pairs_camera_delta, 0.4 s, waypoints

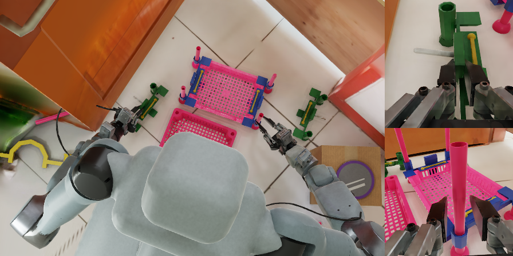R 240 -28 1680, -60 -67 44, 77 -63 9, 28. L -187 -77 1769, 51 -56 65, 80 58 -13, 10. Camera 1792, 0 -16 -99

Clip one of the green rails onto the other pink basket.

R: position x=+23 y=+42 z=-21 rotation rx=-3.4 ry=-0.3 rz=+2.9 grip=+1 | L: grip=-10
